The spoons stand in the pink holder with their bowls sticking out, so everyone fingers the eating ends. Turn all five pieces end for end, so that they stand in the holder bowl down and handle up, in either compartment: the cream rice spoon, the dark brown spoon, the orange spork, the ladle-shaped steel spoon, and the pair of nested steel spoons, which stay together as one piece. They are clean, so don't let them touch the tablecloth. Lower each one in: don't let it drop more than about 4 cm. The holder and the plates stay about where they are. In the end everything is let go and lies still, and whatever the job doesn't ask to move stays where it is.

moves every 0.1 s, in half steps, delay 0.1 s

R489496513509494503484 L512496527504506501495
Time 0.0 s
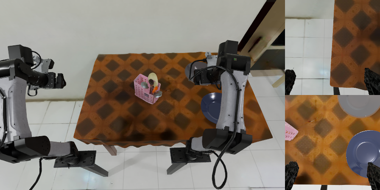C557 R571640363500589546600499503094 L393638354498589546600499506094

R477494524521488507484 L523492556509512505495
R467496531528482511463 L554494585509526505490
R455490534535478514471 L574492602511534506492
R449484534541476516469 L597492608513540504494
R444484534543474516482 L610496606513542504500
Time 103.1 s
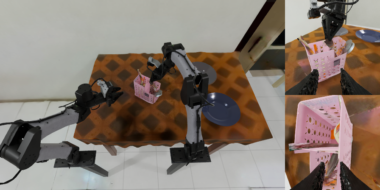C557 R510677393446584493545535582023 L468662363583519553554500416032

R499488504503502505500
R499492504
R499490504
R499490504
R499490504
R499490504
R499490504
R499492504
R499492504
R499492502
R499490502
R501490503
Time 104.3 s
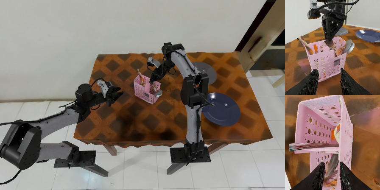C557 R510677393446584493545536582023 L468662363583519553554500416032

R501488503
R501488503
R501488503
R501482504
R500476506505504504500
R500476506507504504500
R502476507507504504500
R501482504505502504500
R501488503503502503500
R501488503
R501488503
R501488503
R501488503
R501488503
R501488503
R499488502
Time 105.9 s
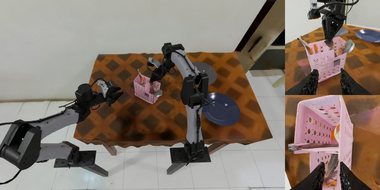C557 R510677393445584493545536581023 L468662363583519553554500416032

R499488502
R499490502
R499494502
R500496500
R500496500
R499496502
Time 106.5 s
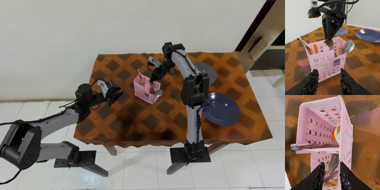C557 R510676393445583494545536582023 L468662363583519553554500416032

R499496502
R499496502
R501494503
R499496502
R499496502
R499496502
R499496502500500500477
R499496502500500500477
R499496502500500500493
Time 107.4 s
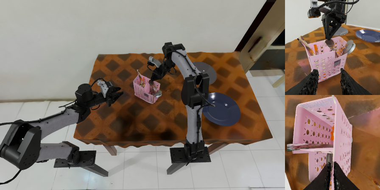C557 R510676394445583495545536582003 L468662363583519553554500416032

R500496500
R500496500
R500496500
R498496499
R500496500
R498496499
R498496499
R500496500
R500496500
R498496499
R498496499
R500496500
R498496499
R498496499
R500496500
R498496499
R497482501504500499500
R497468503508500501500
R497460514519506494514
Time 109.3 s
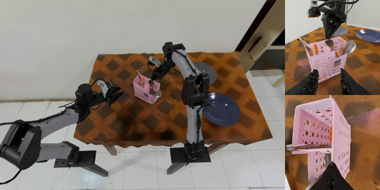C557 R510676394444583495546535582000 L468662363583519553554500416032

R498456525530512487507
R497462516532530475512
R489478503530546468507
R481498487526562466510
R482506490528574467500
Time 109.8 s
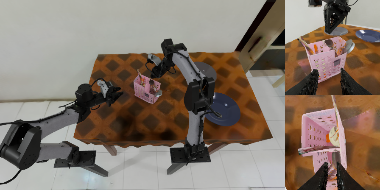C557 R509669392453587512558521578015 L468662363583519553554500416032

R493506496533584477500
R499498502540590486500
R507492504546592496500
R510482508551592504500
R513482506553588513500
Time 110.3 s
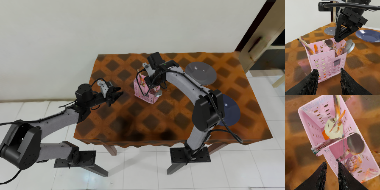C557 R506672380474589538587504549018 L468662363583519553554500416032

R516482501553584518500
R518488510545570517500
R515494518540558513500
R513502542528544505500
R510512552518532497500
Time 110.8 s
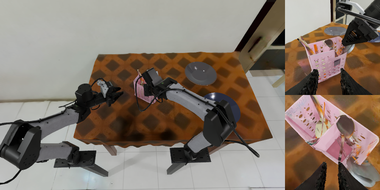C557 R508674375488579560599505514018 L468662363583519553554500416032

R506510551514522496500
R504512546511516493500
R503506528508512494500
R506504515506508496500
R506502513506506496500
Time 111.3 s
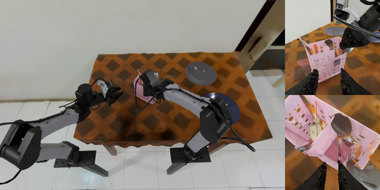C557 R508678377492580560600504508018 L468662363583519553554500416032

R506502515506506494500
R506502515506506494500
R506502515506506494500
R506502515506506494500
R506502515506506494500
R506502515506506494500
R504502512506506496500
R501500511505504497500
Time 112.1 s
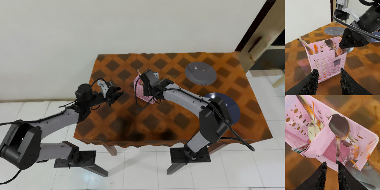C557 R509678377494579561600503506018 L468662363583519553554500416032

R499496508
R497496508
R497496508
R496496505
R496498505
R496498505
R496498505
R496498505
R496498505
R496498505
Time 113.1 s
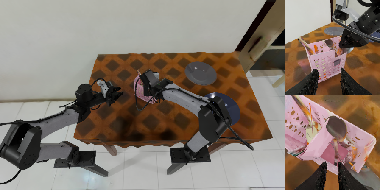C557 R509678378496578562600502504018 L468662363583519553554500416032

hold
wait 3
R496494511504504499500
R495492522509508499500
R494498523508510496500
R494502519506512494500
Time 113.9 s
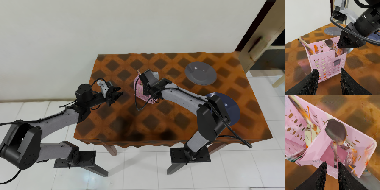C557 R509679380499578563600500502018 L468662363583519553554500416032

R496510513503512491500
R499514510502512488500
R507520511497512489500
R513520513497512489500
R515522513495510490500
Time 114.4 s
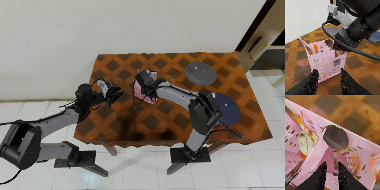C557 R509682384507576564600495495018 L468662363583519553554500416032

R519522513492510491500
R516516508494506494500
R519514506494506494500
R519514506492506493500
R515516505492504493500
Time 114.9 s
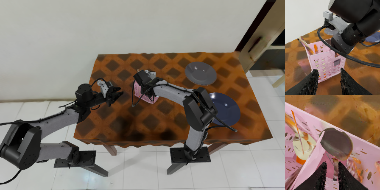C557 R509686387511577563599493491018 L468662363583519553554500416032

R516516503492504491500
R517516499492504491500
R517514499492504493500
R517512499492504493500
R515508494493502496500
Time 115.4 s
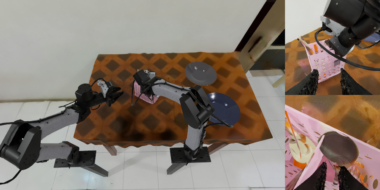C557 R509688388513578562599491490018 L468662363583519553554500416032

R509508490493500496500
R510506489493500496500
R509506490493500496500
R509506490493500496500
R509506490493500496500
R509506490493500496500
R509506490493500496500
R509506490494500498500
R509506492
R506504494
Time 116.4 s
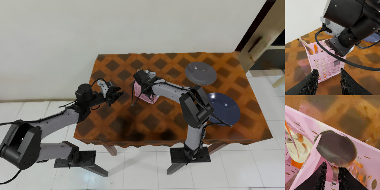C557 R510689388514578561599490490018 L468662363583519553554500416032

R506504494
R506504494
R504504493
R504504493
R504504493
R504504495
R504504495
R504504495
R504502495
R504504495
R502504494
R502502494
R502502494
R502502494
R502502494
R502502494498500499495
R501502496498500499495
R501502496498500499492
R501502496498500499494
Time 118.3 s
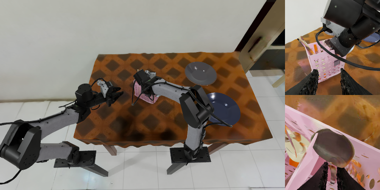C557 R511689388515579560599489489013 L468662363583519553554500416032

R501502498499500502495
R499500497499500502495
R498500499499500502495
hold
R494500498
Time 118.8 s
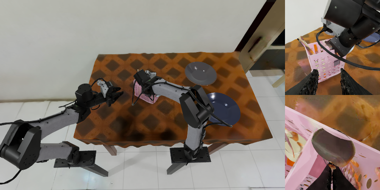C557 R511689388516579559599488489004 L468662363583519553554500416032

R492500497
R492500497
R492500497499498504506
R492500497
R492500497
R492500497
R492500497
R492500497
R492500497
R494500498
R494500498
R496500499
R496500499
R494500498
R494500498
R496500499
R496500499
R496500499
R496500499
R492492493502498501500 L504484508496496494500
R489482488504496501500 L508470513493492489500
R494470485506498500500 L510474520484486486500
R497456482508498496500 L513484523473482487500
R503444484510500495500 L515498524465482486500
R508436488511502493500 L518506523458480486500
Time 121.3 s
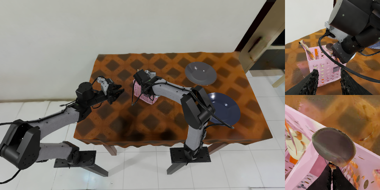C557 R510687386514579560599490490004 L470658365581517555557492418032

R515420499512506496500 L518498521461482483500
R519408506511508497500 L519486519465482480500
R516396508507506504500 L517476518469482479500
R513392504503506509500 L520470517470482477500
R518392502497506509500 L520470517470482477500
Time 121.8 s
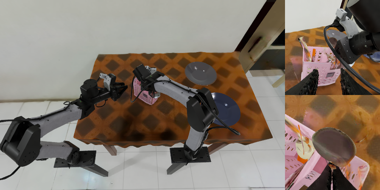C557 R509676386512578561599493490004 L474655367578520559562470427032

R523394501492508510500 L518470516470482475500
R527390501490510511500 L518472515470482475500
R527392501490510511500 L518472515472482476500
R523414501487514521500 L519468513472482476500
R516440503484518530500 L517468512473482474500
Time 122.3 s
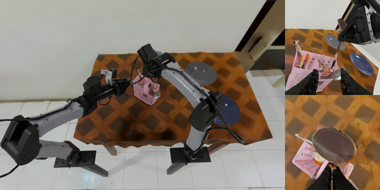C557 R510649389502579561599508486004 L478649369576518562562451438032

R504466508487522551500 L517466512473482474500
R491474516495526566500 L517468512473482474500
R485484512492528575500 L517468512473482474500
R483476513494530580500 L516468509473482474500
R483464513495528585500 L514468509473484472500
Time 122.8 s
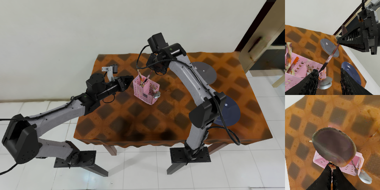C557 R511645390483583554587538469004 L483642370574516566558434451032

R480460515493528584500 L515468507473484472500
R479456514491526585500 L515468507475484473500
R479456514487524584500 L515468505475484473500
R480454508485520584500 L515470505477486473500
R484450505483518583500 L516472508478486476500
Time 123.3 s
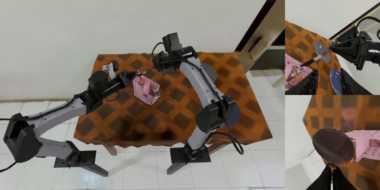C557 R511644390455575549552566446004 L486635370571513569549420465032

R487448502481514582500 L517480512485490482500
R490446499479512582500 L518486516489492488500
R492450497479508575500 L516494520492494493500
R495452496479506569500 L516494522495496496500
R497456497483502558500 L515494518
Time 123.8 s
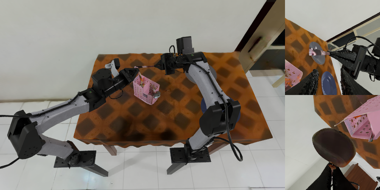C557 R512641389430558542511567427004 L490632372569512571543414473032

R501460496488502549500 L514494515
R501466498494500536500 L511494512
R501470498500500525500 L507494511
R501474504504502514500 L504490506
R504482508504504506500 L504486501503500497500
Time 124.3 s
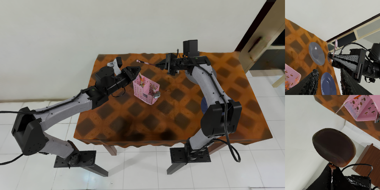C557 R512639388419545537494556417004 L492632375569513571543413474032

R504484508508502503500 L504488501
R504484508510502501500 L502488501
R504484508510502501500 L502488501
R504484508510502501500 L502488501
R504484508511502499500 L502490501
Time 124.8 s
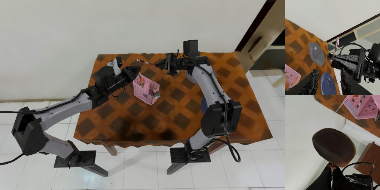C557 R512639388419545537492554416004 L492632375569512571543413474032

R504484508511502499500 L502490501
R504484508511502499500 L502490501
R504484508511500499500 L502490501
R504484508513502500500 L504490501
R504484508513502500500 L502490501
R504484508511500499500 L502490501
R504484508511500499500 L502490501
R504484508511502499500 L502490501
R504484508511502499500 L504486514501496496500
R504484508513500500500 L504482527501494496500
R504484508513500500500 L508480540501492496500
R504484508513500500500 L510484547501492498500
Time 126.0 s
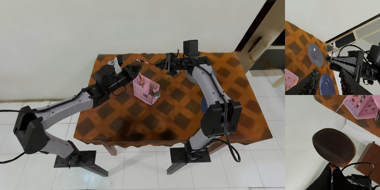C557 R512639388419545537492554416004 L493630376569511571542413473032

R504484508511500499500 L511488548501492498500
R504484508511502499500 L508492547500492500500
R504484508511502499500 L501496540498492499500
R504484508511500499500 L496496537498492499500
R504484508511500499500 L494500532497492501500
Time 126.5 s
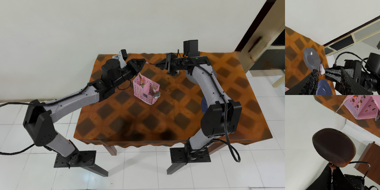C557 R513639388419545537492554416004 L498627383569509572540413472032

R502484507511500499500 L494502532497492501500
R502484507511500499500 L491506527497492503500
R502484507511500499500 L492510525497494503500
R503484505511500499500 L492510523497494503500
R503484505511500499500 L491510520497494503468
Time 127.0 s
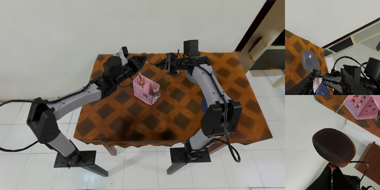C557 R513639388419545537492554416004 L499625386568507573540413472032

R503484505511500499500 L490510518497494503468
R501488504509500499500 L494502506499498502488
R499492504506500500500 L499492497501502498500
R499492504506500500500 L499492497
R499492504506500500500 L499492497
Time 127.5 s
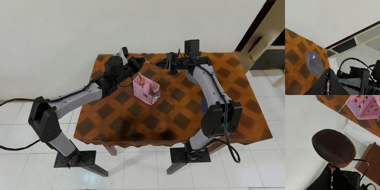C557 R513638388419544539491556417004 L498627388566510575543413474003

R499492504506500500500 L498492499
R499492504506500500500 L498492499
R497492503507500498500 L499492497
R499492504507500498500 L499492497
R501492504506500500500 L499492497
R499492504506500500500 L499492497
R499492504506500500500 L501492498
R499492504506500500500 L499492497
R501492504506500500500 L499492497
R499492504506500500500 L501492498
R499492504506500500500 L501492498
R499492504506500500527 L499492497
R499492504506500500527 L499492497
R499494502504500499515 L499492497
L501492498
L501492498
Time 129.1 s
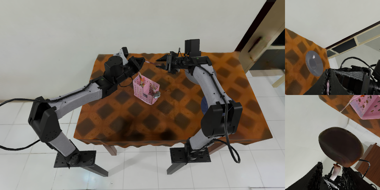C557 R513637389419542540491558419029 L498627388565510575543413474003

L501492498
R515490482 L501492498
R528476465501498496500 L501492498
R551464454503498492500 L499494497
R571460450501500490500 L499496497
R562474459523494480500 L505498497502502507498
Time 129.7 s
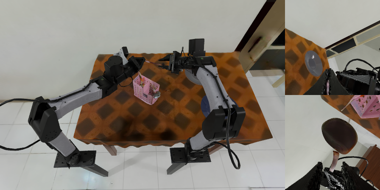C557 R518633386420542542491562422029 L498627388566510575542413474003

R541498465543484472500 L509500499502502513498
R524512466556476466500 L516504501501500523498
R522518472561476463500 L519520506499500534498
R526514479564476460500 L524540510497498541498
R525510481567476457500 L526560511494496549498
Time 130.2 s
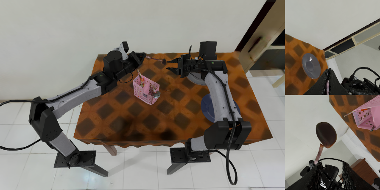C557 R526630379423542548508581442029 L500620388566508574544415470003

R523510480568478455500 L527568509493496553498
R524514478568478455500 L520566509494494555498
R525516481566480452500 L515562507496494556498
R528518486567482451500 L511560506496494556498
R528520486565482450500 L508562503496496556498
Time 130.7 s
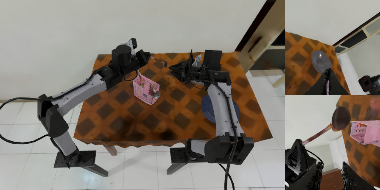C557 R529631373426539554535592481029 L505621389564522574560426469003

R528522486565482450500 L504564499496496558498
R527522488564484447500 L503566497498496558498
R525522487564484446500 L502566494498498558498
R525522487563484445500 L498566493497498560498
R527524490563484445500 L496566492497500560498
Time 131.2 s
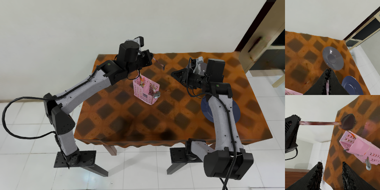C557 R533635367429537560559578521029 L508622388558534574575442468003

R527526490561486442500 L493564489497500560498
R527528490561486442500 L490566486497500560498
R525526489559486442500 L488566485499502561498
R524526491559486444500 L486566485499502561498
R521528492554488446500 L484562484498502558498
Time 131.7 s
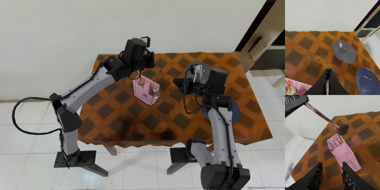C557 R536638362434535566574543552029 L509623386551545573585462464003

R521528494549488449500 L482560484498504556498
R520524498540492456500 L482558485498502552498
R517522499533494463500 L483556488497502547498
R515520501524496472500 L488552492498500539498
R514518503517498480500 L489552494497500535498
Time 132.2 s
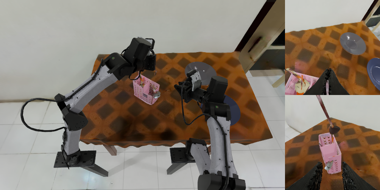C557 R537642359436532570576508565029 L509624383545553572589479461003

R509514505508498490500 L488552498497498528498
R503514503499498496500 L487548502496496524498
R501512503 L489546503497496522498
R501510503 L491544503497496522498
R501510503 L491544503498496520498
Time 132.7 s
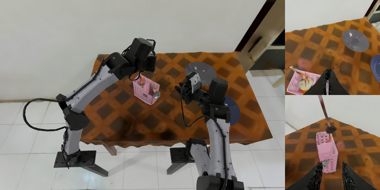C557 R538643358437532571575500566029 L508625382542555572590483460003

R501510503 L491542503498496520498
R501510503 L492542504498496520498
R501510503 L492542504498496520498
R499510502 L493542502498498520498
R500508500 L493542502498498520498
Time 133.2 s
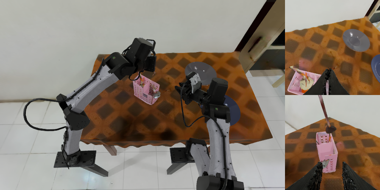C557 R538643358437532571575499566029 L508626382542555572590483460003

R500508500 L493542502498498520498
R500506500 L493542502498498518498
R500506500 L493542502498498518498
R500506500 L493542502498496518498
R500508500 L493542502498496518498
R500506500 L493542502498496518498
R500506500 L493542502498498518498
R500506500 L493542502496498518498
R500506500 L493540502496498518498
R500506500 L494536500497498516498
R500506500 L496536501497498516498
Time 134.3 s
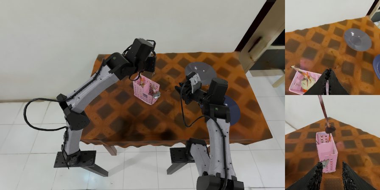C557 R538643358437532571575499566029 L508626383541556572591485461003

R501504498 L496536501497498516498
R501504498 L496536501497498516498
R499504497 L496536501497498516498
R499504497 L496536501497500514498
R499504497 L497536501497500514498
R499504497 L498536499497500514498
R499504497 L497528501498498512498
R499504497 L497528501498498512498
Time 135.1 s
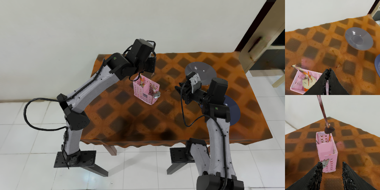C557 R538643358437532571575500566029 L508627383540557572591486461003

R499504497 L497528501498498512498
L497528501498498512498
L497528501498500512498
L498526499496500511498
L498524499497500509498
L496520499497500508498
